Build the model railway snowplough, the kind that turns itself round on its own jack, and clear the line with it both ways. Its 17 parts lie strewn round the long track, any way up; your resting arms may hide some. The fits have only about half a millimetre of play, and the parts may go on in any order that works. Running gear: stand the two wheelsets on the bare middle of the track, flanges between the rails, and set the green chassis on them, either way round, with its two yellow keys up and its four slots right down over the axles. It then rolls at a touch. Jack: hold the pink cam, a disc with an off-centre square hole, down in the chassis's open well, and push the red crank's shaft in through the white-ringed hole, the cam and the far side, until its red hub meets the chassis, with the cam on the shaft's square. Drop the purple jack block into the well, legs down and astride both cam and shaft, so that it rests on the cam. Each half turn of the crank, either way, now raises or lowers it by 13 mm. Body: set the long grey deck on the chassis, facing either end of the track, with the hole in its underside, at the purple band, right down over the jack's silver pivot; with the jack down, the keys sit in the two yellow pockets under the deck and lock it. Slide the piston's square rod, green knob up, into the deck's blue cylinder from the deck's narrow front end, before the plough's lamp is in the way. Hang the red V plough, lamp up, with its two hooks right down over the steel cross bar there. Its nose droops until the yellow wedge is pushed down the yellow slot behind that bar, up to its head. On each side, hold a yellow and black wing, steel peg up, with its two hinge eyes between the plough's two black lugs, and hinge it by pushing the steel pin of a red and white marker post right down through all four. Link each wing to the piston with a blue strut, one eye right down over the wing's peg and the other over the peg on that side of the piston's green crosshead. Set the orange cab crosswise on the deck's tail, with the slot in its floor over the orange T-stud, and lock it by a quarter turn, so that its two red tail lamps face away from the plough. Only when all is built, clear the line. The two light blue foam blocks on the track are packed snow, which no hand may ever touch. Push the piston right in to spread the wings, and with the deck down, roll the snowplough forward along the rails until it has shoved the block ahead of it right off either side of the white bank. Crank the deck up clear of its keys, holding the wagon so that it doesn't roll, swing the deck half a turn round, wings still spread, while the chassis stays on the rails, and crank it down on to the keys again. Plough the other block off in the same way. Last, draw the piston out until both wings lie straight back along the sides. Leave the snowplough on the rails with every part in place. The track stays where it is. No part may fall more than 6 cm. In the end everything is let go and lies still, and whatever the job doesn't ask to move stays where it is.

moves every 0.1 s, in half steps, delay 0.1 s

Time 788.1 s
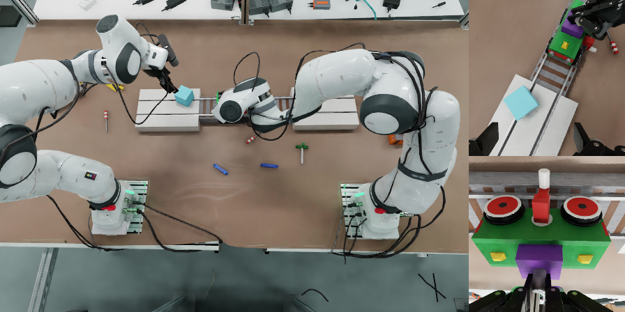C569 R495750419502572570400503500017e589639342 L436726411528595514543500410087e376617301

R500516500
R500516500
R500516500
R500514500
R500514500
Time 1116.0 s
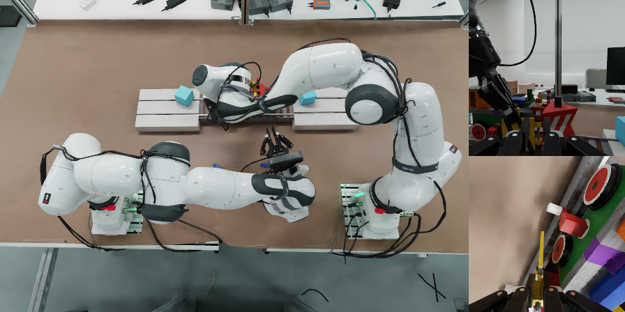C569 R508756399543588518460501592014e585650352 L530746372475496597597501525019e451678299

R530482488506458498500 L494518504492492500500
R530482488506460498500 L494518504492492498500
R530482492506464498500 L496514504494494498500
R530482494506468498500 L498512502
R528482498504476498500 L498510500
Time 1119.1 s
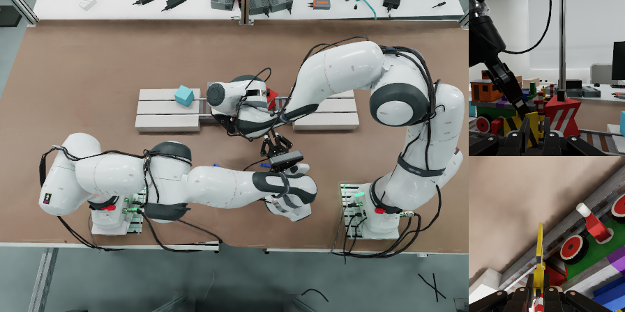C569 R513753396535587534432498573014e593638346 L530748372472500596596501528019e452681300

R496502502498504500500
R496502502498506500500
R496500504498512500500
R498500502498516498500
R498500500498516498500
R500500496496516498500
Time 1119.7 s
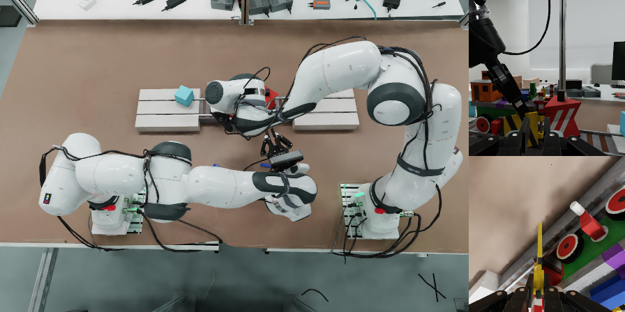C569 R512754397535587534435497576014e592639347 L530748372472500596596501528019e452680300

R500500494496512498500
R502500494494508498500
R504498492494506498500
R504498492494504498500
R506498490494504498500
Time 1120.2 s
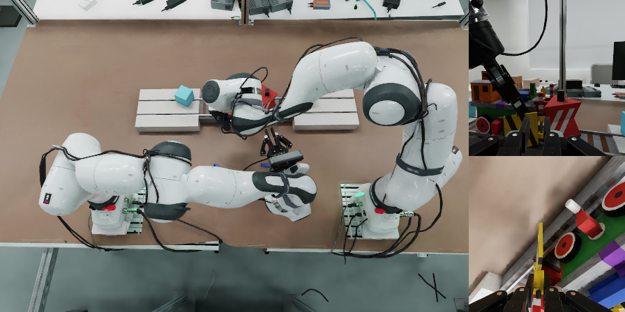C569 R511754398537587533438497578014e591641347 L529748372472500596596501528019e452680300

R506498490494504498500
R506500492
R504500494
hold
hold
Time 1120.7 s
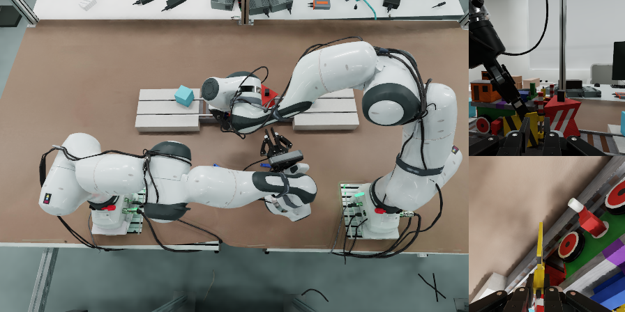C569 R512754397538587530441499580014e590641347 L529748372472500596596501528019e452680300

hold
hold
hold
hold
R500498500500498500500
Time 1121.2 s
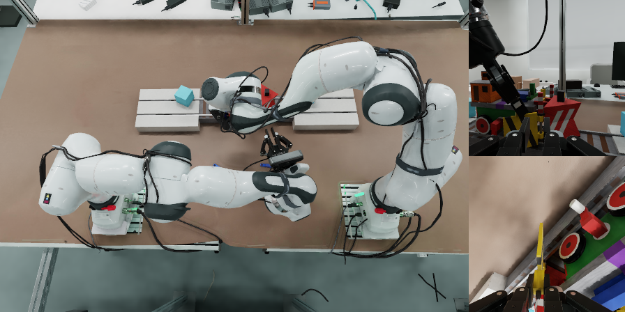C569 R512754397538587530440499580014e590641347 L530748372472499596596501528019e452680300

hold
R502498498500494500500
R502498498502492502500
R502498498502492502500
R502498498502492502500
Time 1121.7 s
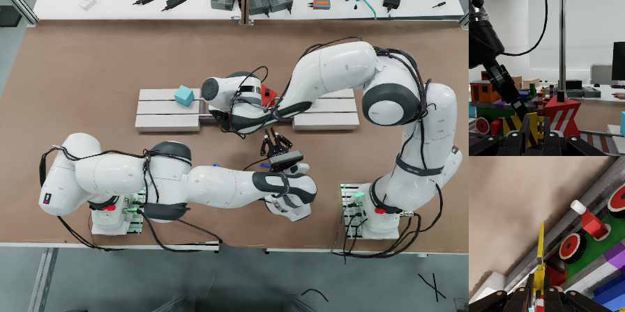C569 R512754397538587530438500579014e590641347 L530748372472499596596501528019e452680300

R502498498502494502500
R504498498502494502500
R504498498504496502500
R504498500504496502500
R506496500
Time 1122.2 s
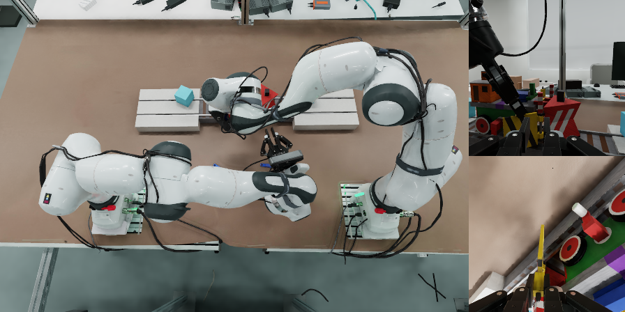C569 R512754396538588530437501578014e590641347 L530748372472499596596501528019e452680300

R506494504
R506494506
R504496508
R502500506
R500504506
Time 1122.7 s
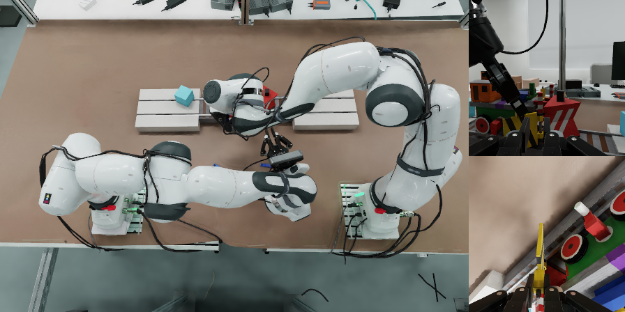C569 R512753396537587532435499576014e591640346 L530748372472499596596501528019e452680300

R498504502
R496504500
R496504498
R496504498
R496504498
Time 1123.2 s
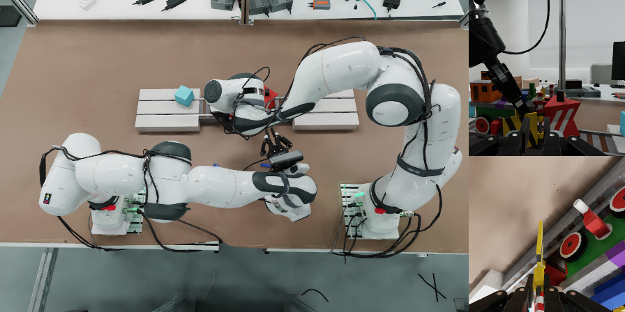C569 R513753397537587532436499576014e592640346 L530748372472499596596501528019e452680300

R496504498
R496504500
R498504500
R498504500
R498504500
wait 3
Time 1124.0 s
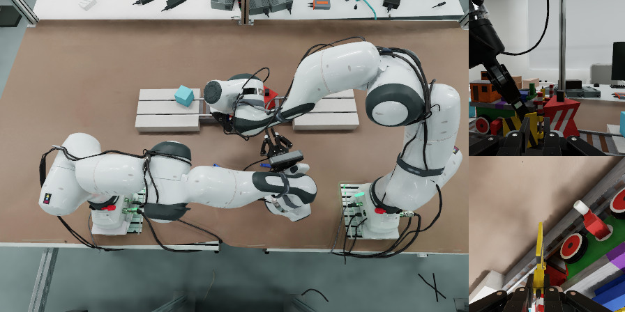C569 R513754396537587532436499577014e592640346 L530748372472499596596501528019e452680300

hold
R496498502
R496498502
R496498502
R498498502500502500500
R498500502500504500500
R498500502498506500500
R500500502498506500500
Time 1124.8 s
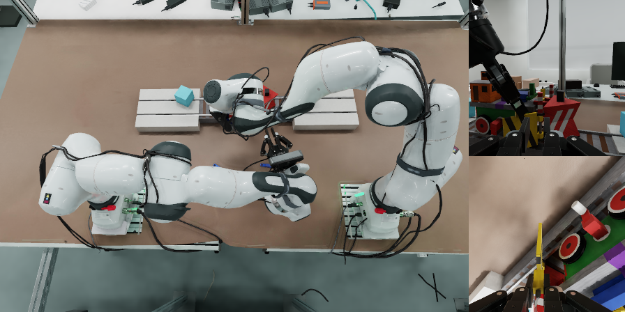C569 R512754397536587532436498577014e591640347 L530748372472499596596501528019e452680300

R502500500498508498500
R504500498498506498500
R506498496
R506498494
R506498494
